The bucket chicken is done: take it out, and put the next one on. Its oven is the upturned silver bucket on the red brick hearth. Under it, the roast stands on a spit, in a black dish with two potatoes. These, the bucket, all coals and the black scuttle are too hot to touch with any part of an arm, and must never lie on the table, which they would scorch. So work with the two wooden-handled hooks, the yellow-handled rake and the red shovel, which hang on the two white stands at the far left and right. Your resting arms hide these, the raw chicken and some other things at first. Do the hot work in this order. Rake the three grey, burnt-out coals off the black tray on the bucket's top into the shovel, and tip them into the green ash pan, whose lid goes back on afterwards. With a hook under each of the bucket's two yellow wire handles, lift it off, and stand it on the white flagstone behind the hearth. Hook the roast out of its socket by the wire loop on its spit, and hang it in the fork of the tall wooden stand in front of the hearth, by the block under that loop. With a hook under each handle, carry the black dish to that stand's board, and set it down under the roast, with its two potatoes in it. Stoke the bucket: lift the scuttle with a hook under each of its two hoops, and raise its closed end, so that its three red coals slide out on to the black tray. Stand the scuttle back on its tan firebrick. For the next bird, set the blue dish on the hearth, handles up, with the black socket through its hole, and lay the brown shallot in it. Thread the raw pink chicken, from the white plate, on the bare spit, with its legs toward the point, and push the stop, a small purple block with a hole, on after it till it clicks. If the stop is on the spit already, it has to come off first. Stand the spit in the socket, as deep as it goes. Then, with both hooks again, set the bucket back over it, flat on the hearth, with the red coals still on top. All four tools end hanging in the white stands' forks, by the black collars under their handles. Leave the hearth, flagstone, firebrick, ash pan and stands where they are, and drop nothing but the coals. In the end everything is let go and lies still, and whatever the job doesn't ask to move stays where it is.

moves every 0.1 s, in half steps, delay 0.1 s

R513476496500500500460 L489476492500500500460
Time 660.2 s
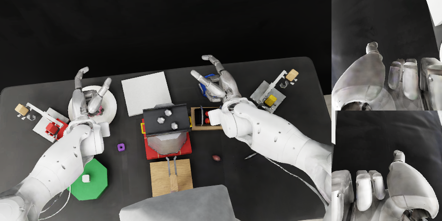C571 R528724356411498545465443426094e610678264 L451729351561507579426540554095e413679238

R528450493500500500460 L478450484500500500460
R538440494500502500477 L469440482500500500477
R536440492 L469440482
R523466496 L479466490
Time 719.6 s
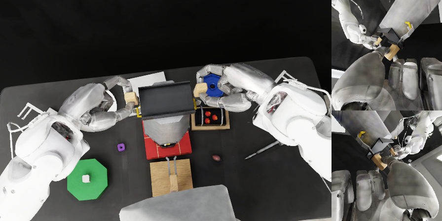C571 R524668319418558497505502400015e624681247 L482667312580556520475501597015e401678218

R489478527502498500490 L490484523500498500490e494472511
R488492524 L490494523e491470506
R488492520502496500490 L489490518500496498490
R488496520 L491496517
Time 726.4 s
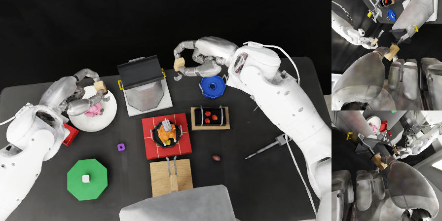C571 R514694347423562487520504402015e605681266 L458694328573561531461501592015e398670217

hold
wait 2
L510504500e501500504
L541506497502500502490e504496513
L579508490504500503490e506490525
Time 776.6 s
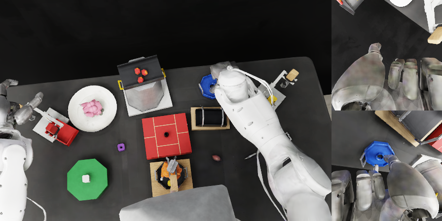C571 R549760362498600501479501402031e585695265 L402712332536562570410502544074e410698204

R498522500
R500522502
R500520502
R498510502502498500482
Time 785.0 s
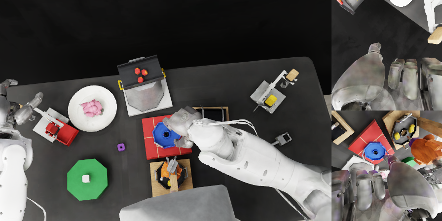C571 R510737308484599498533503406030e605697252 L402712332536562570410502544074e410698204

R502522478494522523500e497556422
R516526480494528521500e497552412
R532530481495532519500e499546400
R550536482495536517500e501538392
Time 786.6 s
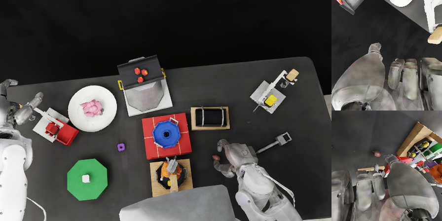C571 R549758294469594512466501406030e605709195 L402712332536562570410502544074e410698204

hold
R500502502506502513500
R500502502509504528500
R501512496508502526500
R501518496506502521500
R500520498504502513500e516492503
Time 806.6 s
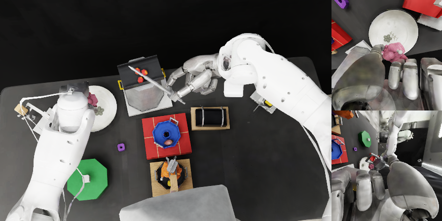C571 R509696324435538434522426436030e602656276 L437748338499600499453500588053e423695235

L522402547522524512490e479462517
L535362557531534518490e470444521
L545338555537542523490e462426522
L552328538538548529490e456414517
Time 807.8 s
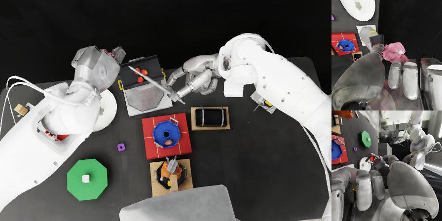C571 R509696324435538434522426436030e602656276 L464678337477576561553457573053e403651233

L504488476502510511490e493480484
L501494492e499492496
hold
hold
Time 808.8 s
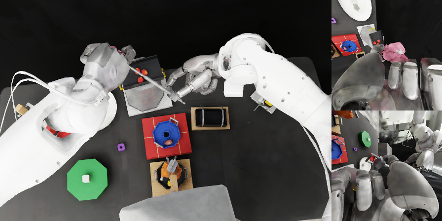C571 R509696324435538434522426436030e602656276 L471672338477574563558459570053e405646236

L521512494e507480505
L521506494
L520512491
L520514491
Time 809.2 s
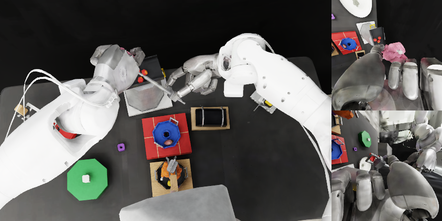C571 R509696324435538434522426436030e602656276 L475674337477574563558459570053e407643239

L520514491
L520512491e507490507
L520512491e507486507
L522510492
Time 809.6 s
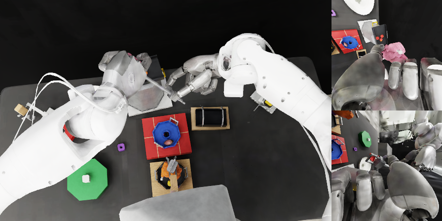C571 R509696324435538434521426436030e602656276 L479677335477575562558459571053e409643240

L522512492
L520514491
L520514491
L520514491
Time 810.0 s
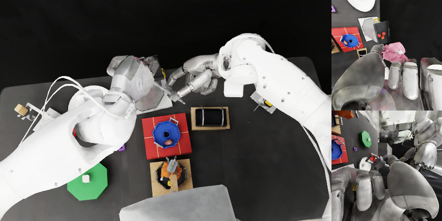C571 R509696324435538434521426436030e602656276 L483680334477574563558459570053e410643242

L520512491
L520512491
L520514491e508494510
L520514491e508494510
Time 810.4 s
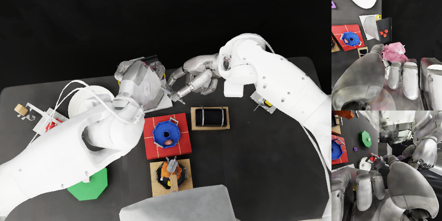C571 R509696324435538434521426436030e602656276 L488683332477574562558459570053e412644244

L513506496
L511506496
L513508494
L513508494
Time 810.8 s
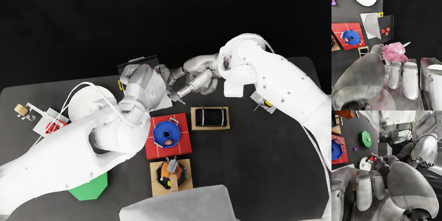C571 R509696324435538434521426436030e602656276 L491684331477574563558459570053e413644245

L513508494
L511508494
L511506496
L509506497
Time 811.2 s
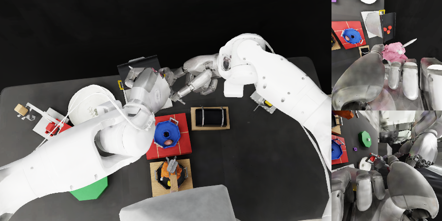C571 R509696324435538434521426436030e602656276 L493686330477574563558459570053e414645246

L509506495
L509504495
L509504497
L507504497
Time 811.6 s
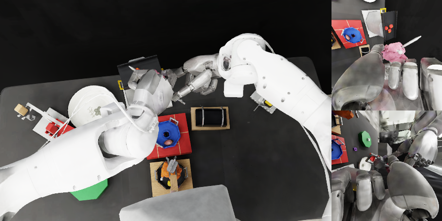C571 R509696324435538434521426436030e602656276 L494687329477574563558459570053e415645247

L507504497
L507504497
L504502499e500514502
L504502499e500516500
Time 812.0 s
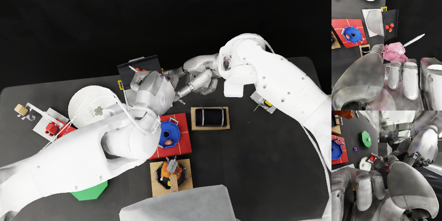C571 R509696324435538434521426436030e602656276 L495688328477574563558459570053e416646248

L505504497
L507504497
L507504497
L507504497
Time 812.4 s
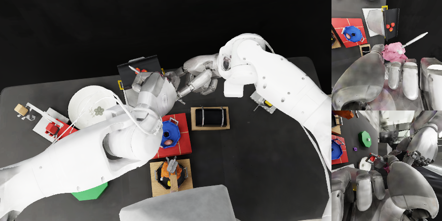C571 R509696324435538434521426436030e602656276 L496688328477574563558459570053e416648248

L507504497
L507504497
L504502499
hold
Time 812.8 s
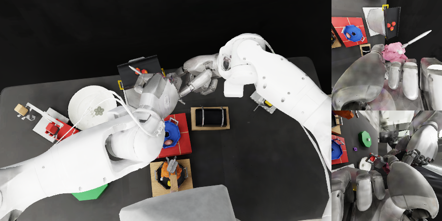C571 R509696324435538434521426436030e602656276 L497689328477574563558459570053e416648249

hold
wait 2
L500500500498500498528
L500500500498500498528
L500500500500500500517
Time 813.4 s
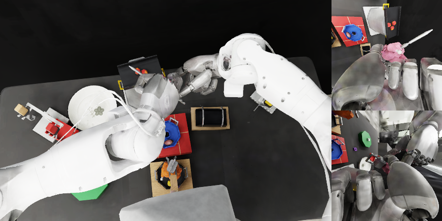C571 R509696324435538434522426436030e602656276 L498689327477575562558459570066e417648249

hold
hold
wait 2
L505476481
L511450461
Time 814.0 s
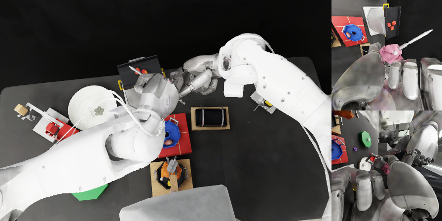C571 R509696324435538434522426436030e602656276 L498688327477575562558459571075e416648248

L499438461
L488438463
L456440474500500500461
L427444485500500500461
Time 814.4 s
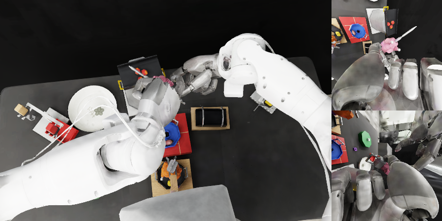C571 R509696324435538434522426436030e602656276 L496676319477575562558459570065e412644244

L414442491500498500484
L414442491
L417442489
L417442489
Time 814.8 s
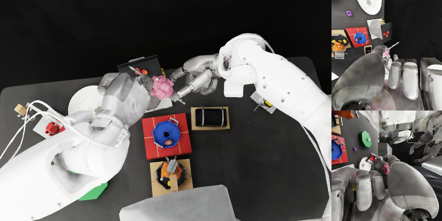C571 R509696324435538434522426436030e602656276 L480664316477575562558460571035e403640231

L450466493
L486490500
hold
hold
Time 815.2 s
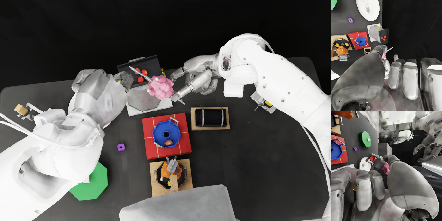C571 R509696324435538434522426436030e602656276 L471659315477575562558459571035e399640224

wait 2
L503520505497500495500e500506502
L509574518485498479500e502522513
L514644527470492462500e504540523
L512706524458480450500e509558530
L501750506451464443500e513574531
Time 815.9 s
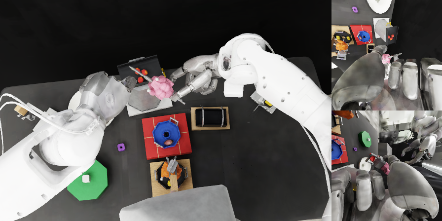C571 R509696324435538434522426436030e602656276 L473680319491587549546460580035e400645226

L483776479447448446500e514582525
L464776449446438458500e515584517
L455752423452438471500e515576509
L456698417462448485500e514560500
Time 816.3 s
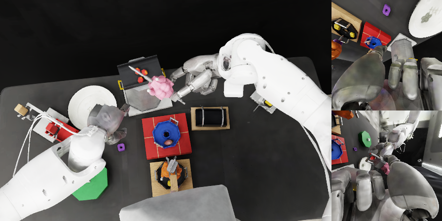C571 R509696324435538434522426436030e602656276 L467743310515598511492490599035e403662231

L470618442476466496500e508538499
L490544476492488499500e504516499
L499508496
hold
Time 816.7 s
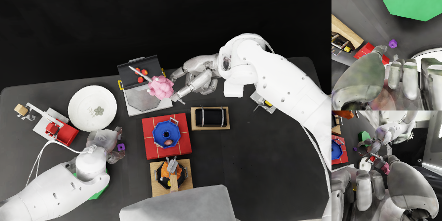C571 R509696324435538434522426436030e602656276 L464758303516599503478500598035e404668231

hold
hold
L500510500
L500520500500498500500
L502522500
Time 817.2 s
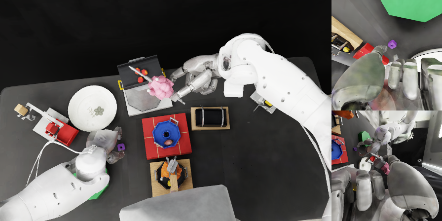C571 R509696324435538434522426436030e602656276 L463759303516599504478500597035e404669231

L502522500
L502522500
L500522500
L500512500
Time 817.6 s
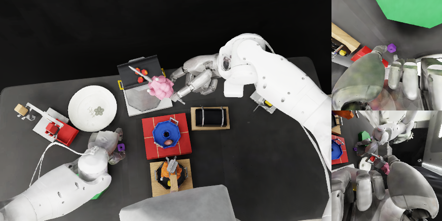C571 R509696324435538434522426436030e602656276 L463764303516599504477500597035e406671232

L502510500
L502514500
L502512498
L500506498500498500472
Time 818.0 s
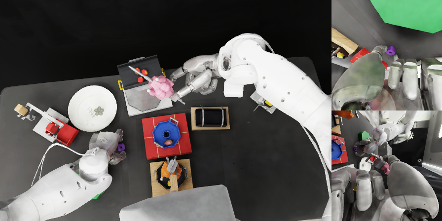C571 R509696324435538434522426436030e602656276 L463767303516599504477500597035e407672233

L500502500500498500472
L500500500500500500490
L500500500500500500490
L500500500500500500490
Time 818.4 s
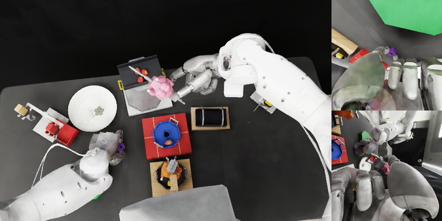C571 R509696324435538434522426436030e602656276 L463767303516599504476500597020e406672233

L502470500
L500440500
L497458504
L498490502
hold
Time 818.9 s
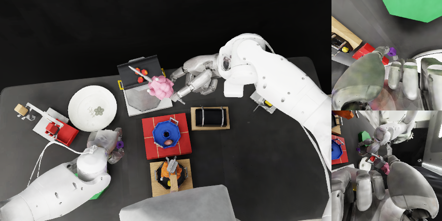C571 R509696324435538434522426436030e602656276 L464760303516599504476500597020e404669231

hold
L503458517496502487490
L508416536493506472490
L506398546493506468490
L507402542493506468490
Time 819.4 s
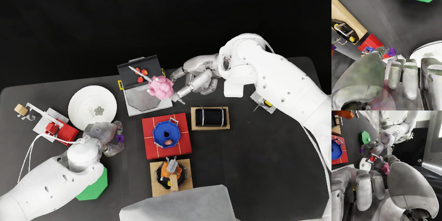C571 R509696324435538434522426436030e602656276 L465746309531595498480508598020e402665230

L509402542493506468490
L509402542493506468490
L509400542493506468490
L509400542491506468490
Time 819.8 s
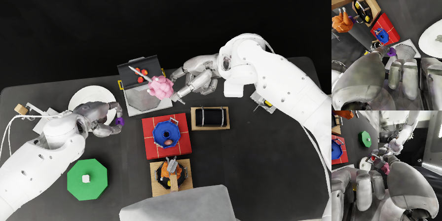C571 R509696324435538434522426436030e602656276 L467728316551586492487516598020e402660230

L511402543491506468490
L511402543493506468490
L511402541493506468490
L511402541493508468490
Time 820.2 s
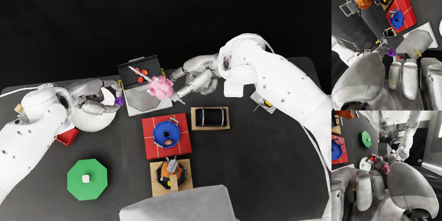C571 R509696324435538434522426436030e602656276 L469705326571569484497526597020e405657235

L513402541493508468490
L513402541493506468490
L513402541493506468490
L513402541491508468490
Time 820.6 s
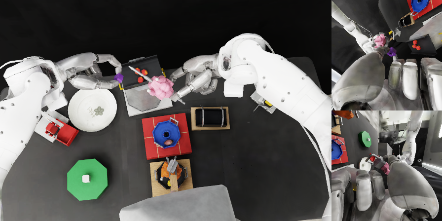C571 R509696324435538434522426436030e602656276 L471686334583551478507530595020e409655241

L510444522495504481490
L507486505
hold
hold
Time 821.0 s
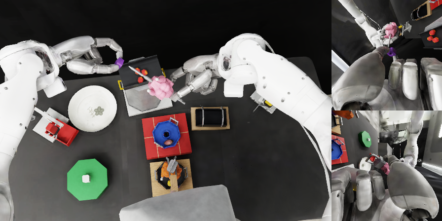C571 R509696324435538434522426436030e602656276 L472677338588541475512532594020e414654246

hold
L511494498
L521490494498500498490
L526490492496500497490
L515494497
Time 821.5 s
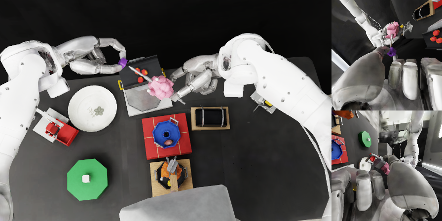C571 R509696324435538434522426436030e602656276 L476675337588540474513533594020e413654246

L513502496
L517510493
L520514491
L517512493
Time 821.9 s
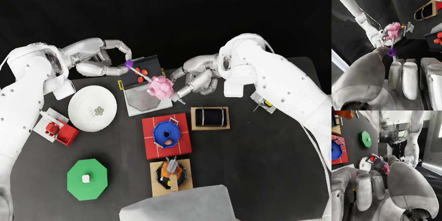C571 R509696324435538434522426436030e602656276 L479677336588540474513533594020e413654246

L509508495
L509506495
L513510494
L513510494
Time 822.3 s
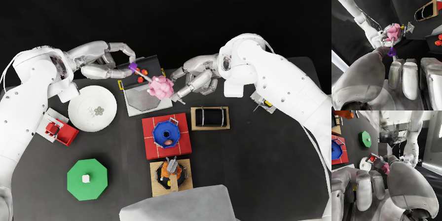C571 R509696324435538434521426436030e602656276 L481678335588540475512533594020e413655245

L511508494
L511508494
L511508496
L509506495
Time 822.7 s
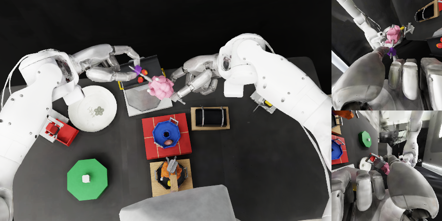C571 R509696324435538434521426436030e602656276 L484680334588540475512533594020e412656245

L507506495
L507506497
L507506497
L507506497
